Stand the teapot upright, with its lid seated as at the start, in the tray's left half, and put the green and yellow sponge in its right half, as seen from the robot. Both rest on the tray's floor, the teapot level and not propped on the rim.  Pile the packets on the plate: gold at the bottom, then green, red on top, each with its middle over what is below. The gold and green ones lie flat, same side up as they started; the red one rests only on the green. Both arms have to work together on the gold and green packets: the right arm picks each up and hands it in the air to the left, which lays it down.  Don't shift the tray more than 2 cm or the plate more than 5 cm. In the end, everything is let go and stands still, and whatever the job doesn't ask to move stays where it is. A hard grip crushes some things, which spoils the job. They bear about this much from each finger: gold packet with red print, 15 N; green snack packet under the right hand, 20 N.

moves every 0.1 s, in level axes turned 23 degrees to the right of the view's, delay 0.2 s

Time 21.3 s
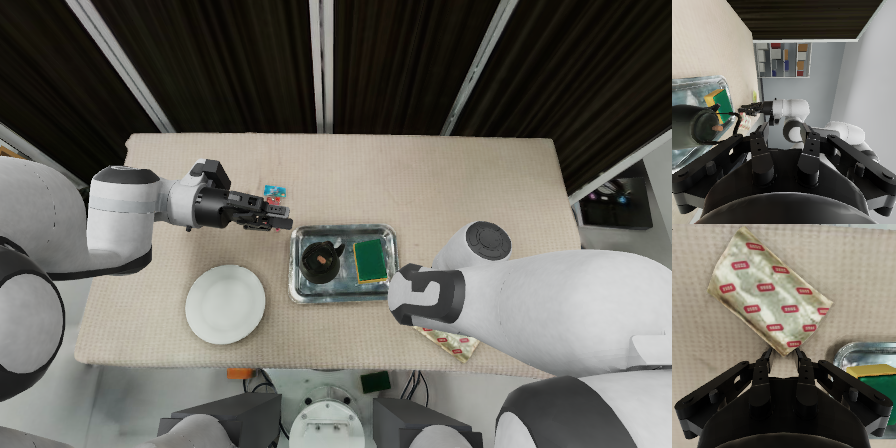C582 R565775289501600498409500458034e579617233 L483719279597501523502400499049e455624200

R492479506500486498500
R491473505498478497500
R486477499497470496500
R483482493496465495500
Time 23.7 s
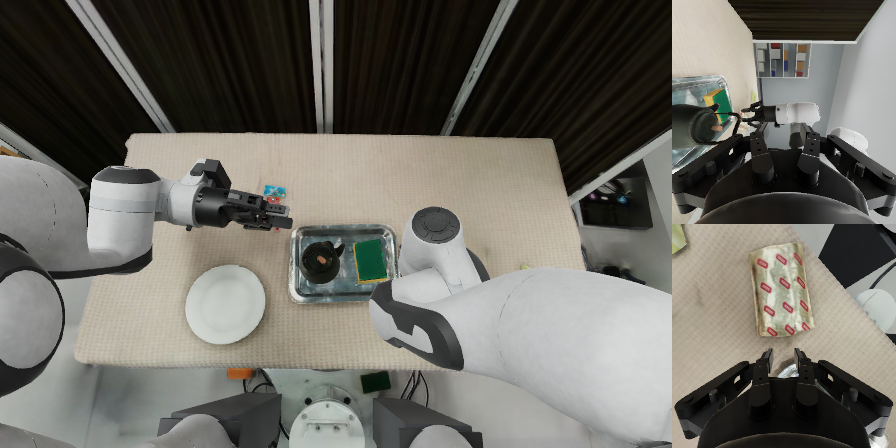C582 R553768281513599494461500408034e583614225 L482719280597500523500400500049e454624201

hold
hold
hold
hold
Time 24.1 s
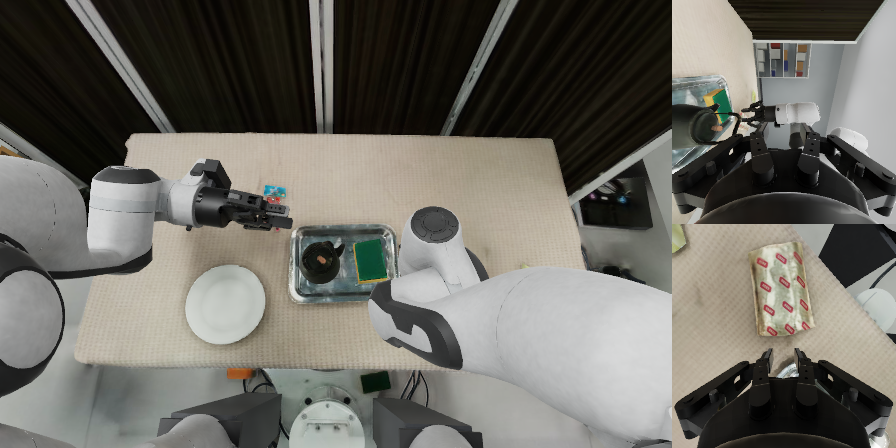C582 R553768281513599495461500408034e582614225 L482719280597500523500400500049e454624201

R500499497500495500500
R500499494500490500500
R501499492500487500500
R502500490500486501500
R502506491499489501500
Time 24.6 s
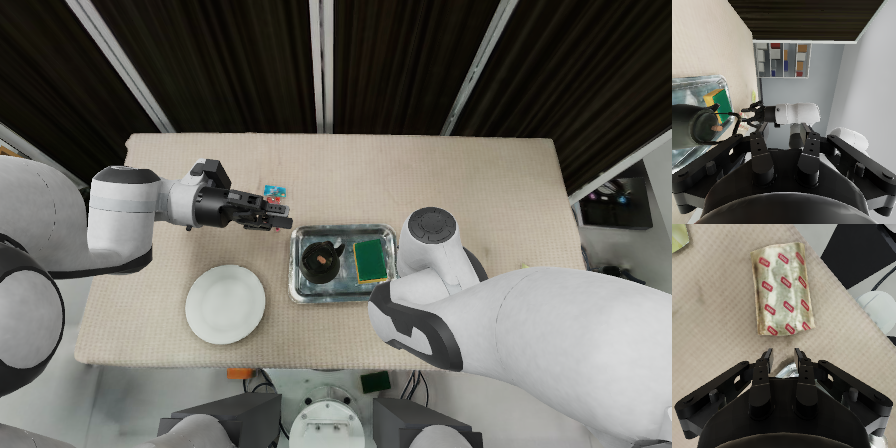C582 R553768281514599495465501406034e582614225 L482719280597500523500400500049e454624201

R502511492499492502500
R502515494500495502500
R502519495500497501500
R503517496
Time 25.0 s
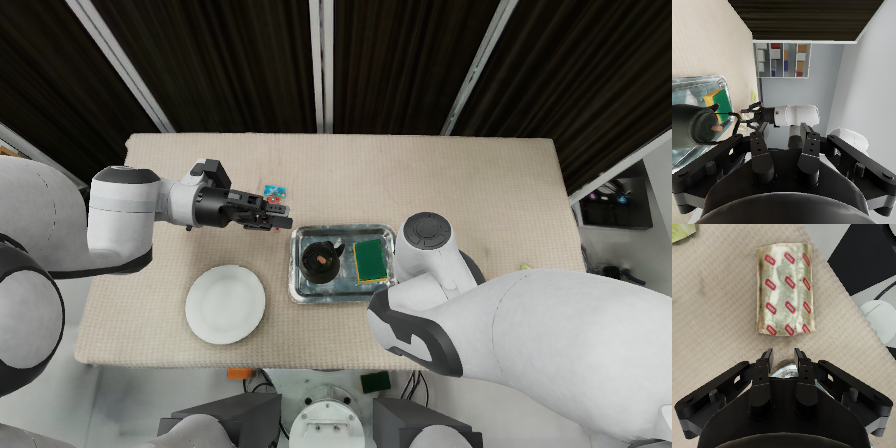C582 R553769280514599497473501404034e582615225 L482719280597500523500400500049e454624201

R503514496
R509508496
R515503495
R520500495
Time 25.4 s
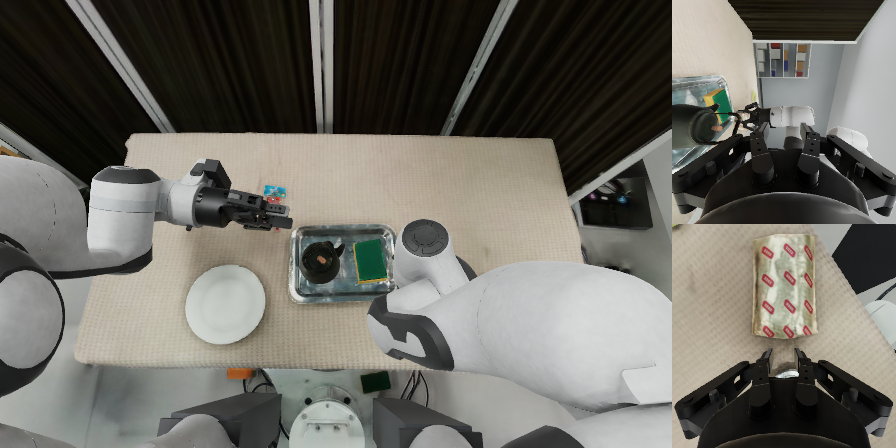C582 R553773279515599497474501404034e579616228 L482719280597500523500400500049e454624201

R525499494500500502500
R527498493500502502500
R527497492500502502500
R527495492500502502500
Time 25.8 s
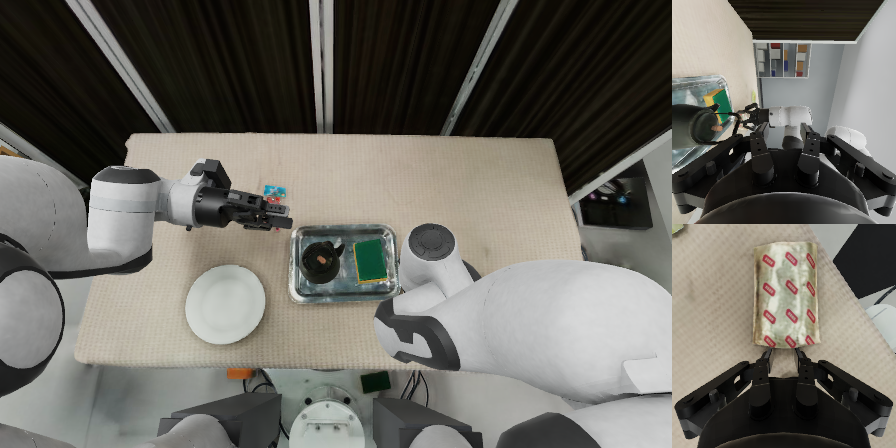C582 R557775279515599496473501404034e579616229 L482719280597500523500400500049e454624201

R526494491500503502500
R525493490500503503500
R526493489500503502500
R526494488501503503500
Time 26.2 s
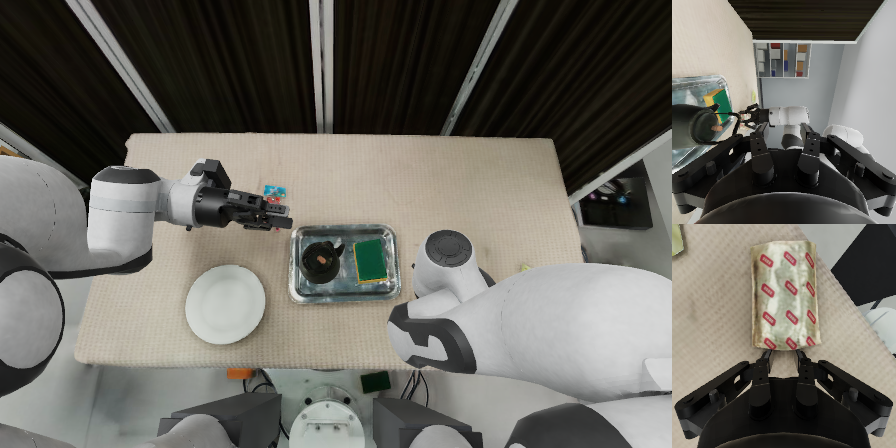C582 R565775279516599495469500405034e581616230 L482719280597500523500400500049e454624201

R526494487501503503500
R525494487500504503500
R524494486500505502500
R500500500500500500500
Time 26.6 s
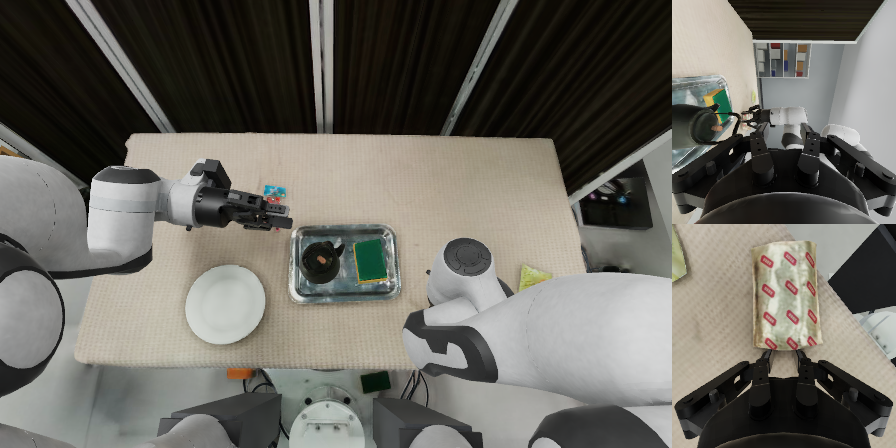C582 R571775278515599495467501406034e584616230 L482719280597500523500400500049e454624201

R500500500
R497500500
R498500500
hold
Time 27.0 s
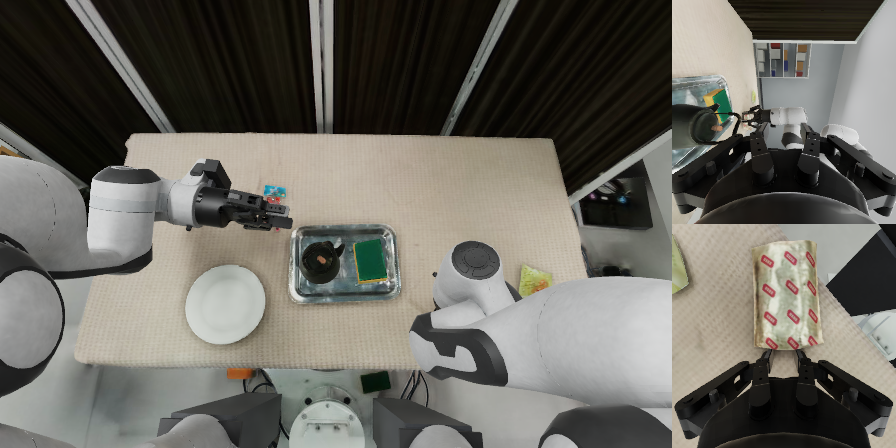C582 R574775278515599495465501406034e585615229 L482719280597500523500400500049e454624201

hold
R495497496500496501500
R492493493499492503500
R493493493499493503500
R495493494500495503500
R503493493500500502500
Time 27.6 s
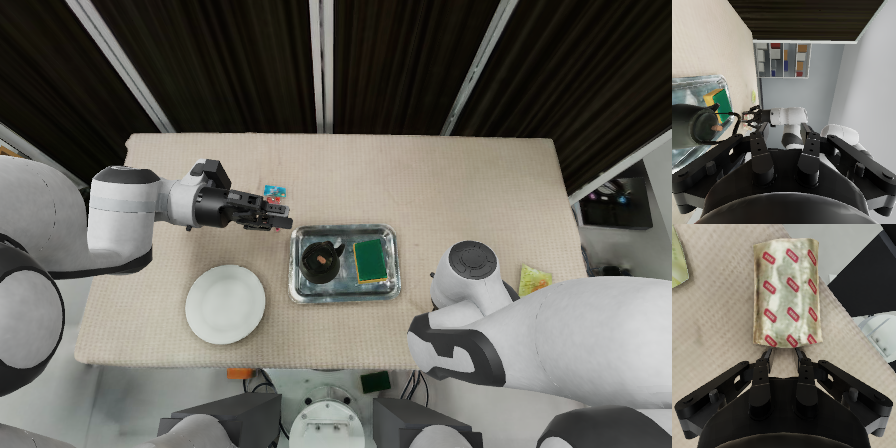C582 R573775277515599496469501405034e585615229 L482719280597500523500400500049e454624201

R511492492
R518492491500504502500
R525492490500505502500
R528493489500506502500
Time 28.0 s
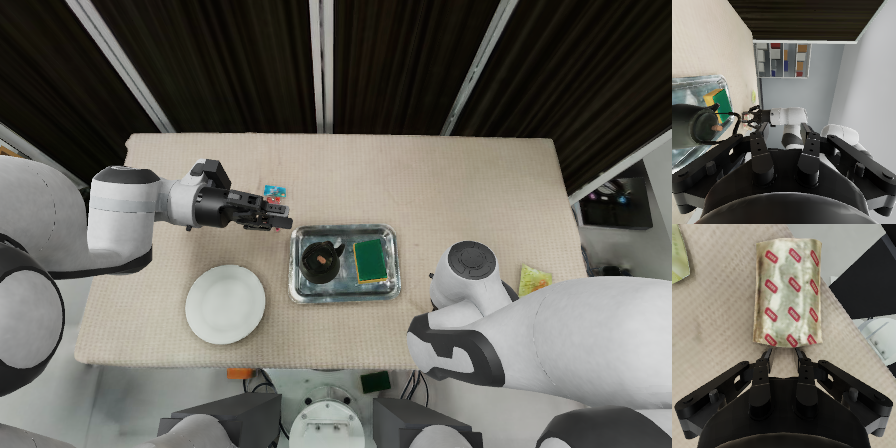C582 R574775277515599495470500405034e585615229 L482719280597500523500400500049e454624201

R528493489501507503500
R527494487501507503500
R526494487501507503500
R524495487501507503500
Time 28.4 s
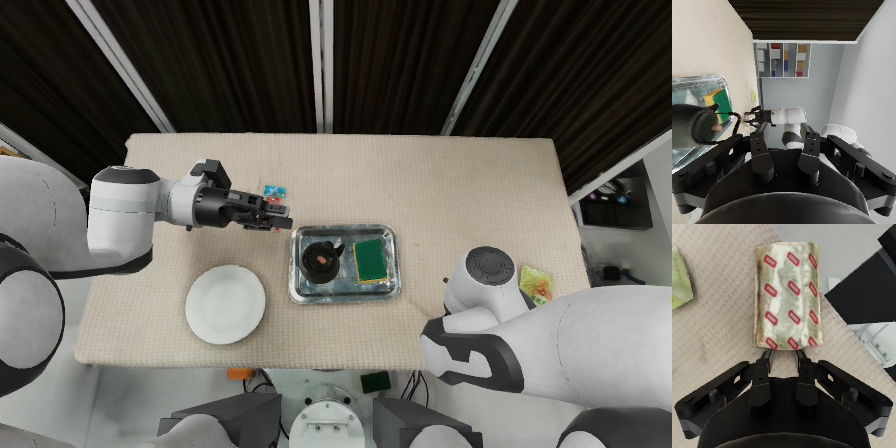C582 R581775277515599494465500406034e588615229 L482719280597500523500400500049e454624201

R523495487501508502500
R500500500500500500500
R500500500
R495500501
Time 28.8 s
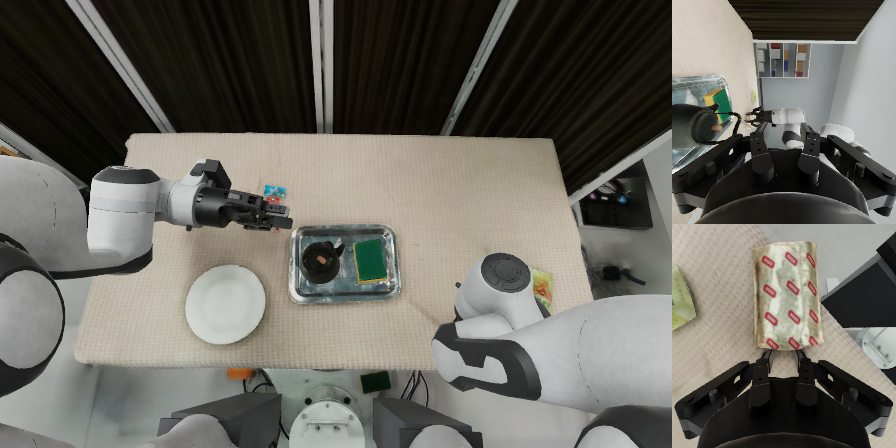C582 R586775276515599494461500408034e590615229 L482719280597500523500400500049e454624201

R496500500
R498500500
hold
hold
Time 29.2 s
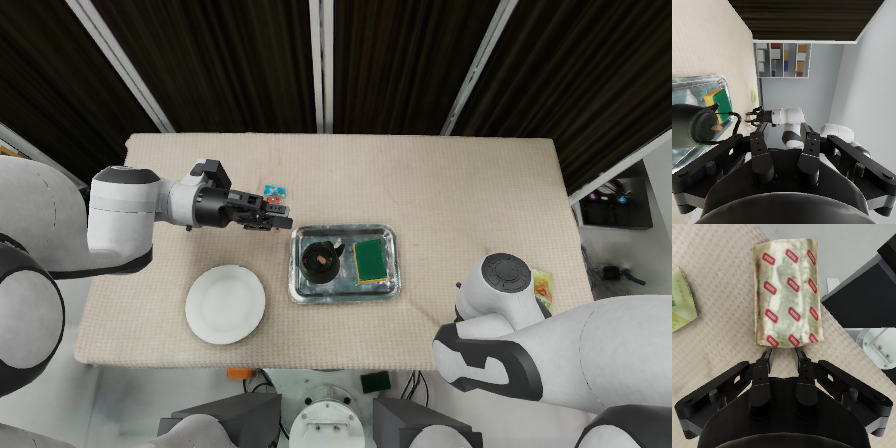C582 R586775276515599494462500407034e590615229 L482719280597500523500400500049e454624201

R496496495500496502500
R492492491500493503500
R493493491501494503500
R494493491501496503500
R501492491501499503500
R507492491
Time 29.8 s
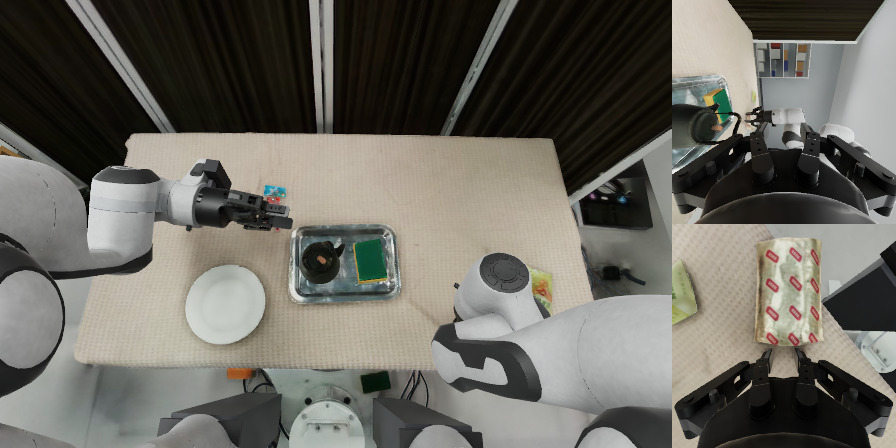C582 R585775276515599494467500406034e590615228 L482719280597500523500400500049e454624201

R513492491501503502500
R518493491501505502500
R521494492501507502500
R520495492502508502500
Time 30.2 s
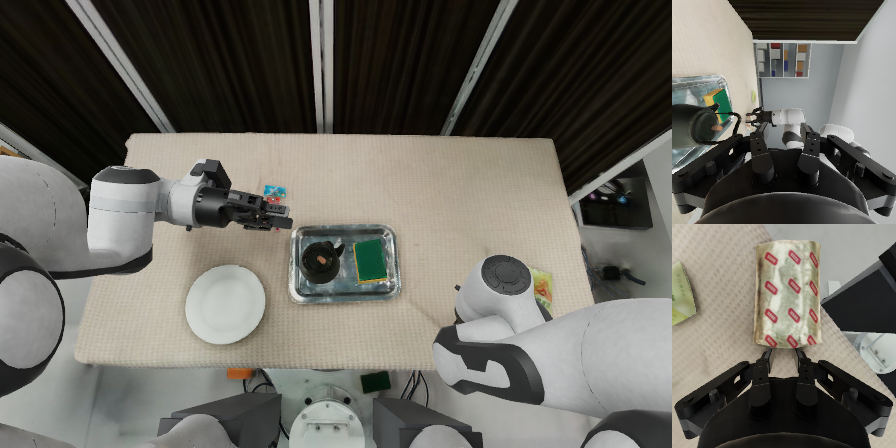C582 R586775275515599494467499406034e591614228 L482719280597500523500400500049e454624201

R514495492502505502500
R507495492502504502500
R502494493502503503500
R499494493502502503500
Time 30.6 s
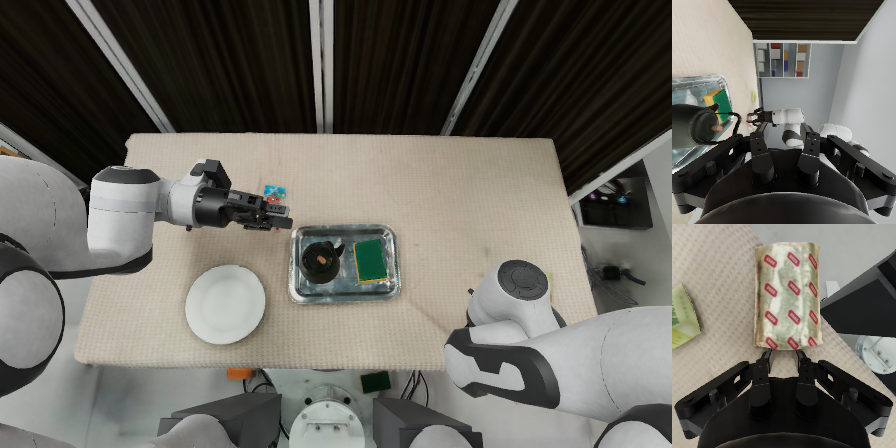C582 R592775275515599493461499408034e593614228 L482719280597500523500400500049e454624201

R499494493502502502500
R499494493502502502500
R499494494502502502500
R499495496
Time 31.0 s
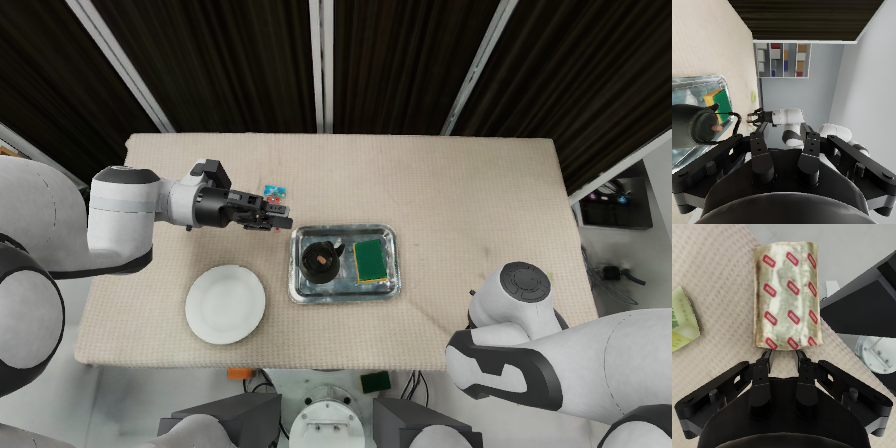C582 R593775275515599493461499408034e593614228 L482719280597500523500400500049e454624201

R499496498
hold
hold
R501502501
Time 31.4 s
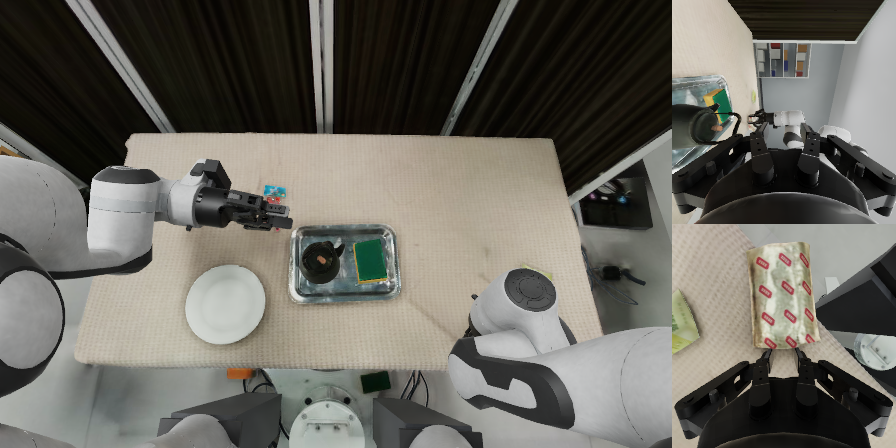C582 R592774273512599495459500409034e596613224 L482719280597500523500400500049e454624201

R502503501
R502503501
R502503501
R502503501
R502503501
R502503501
R498497502
R493490504
R493475505
R492460505499500500500
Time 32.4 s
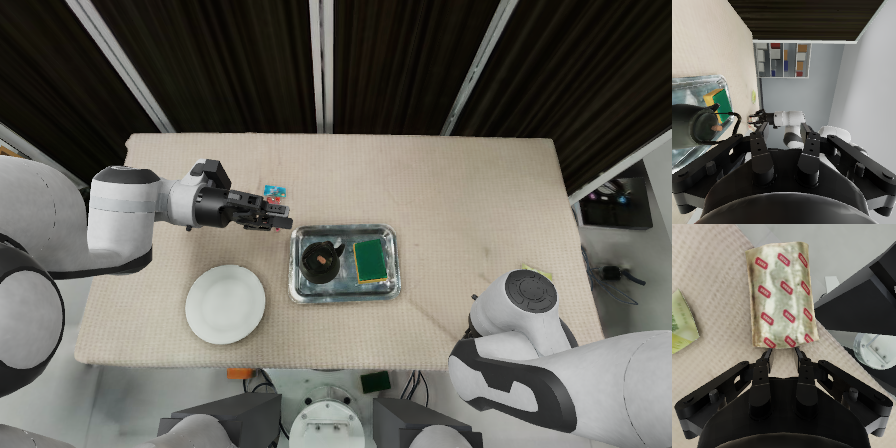C582 R592773273512599495459500409034e597613223 L482719280597500523500400500049e454624201

R505453499496506510516
R516452492493512520516
R527463484490516530514
R533474480489518535500
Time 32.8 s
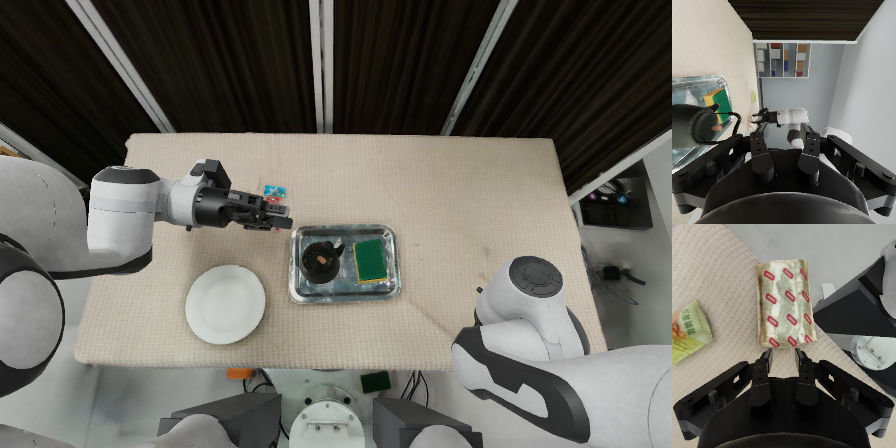C582 R595767274514599490456497410042e602612215 L482719280597500523500400500049e454624201

R534484480489519536500
R534488483488519535500
R534490486488518534500
R536491490488518533500
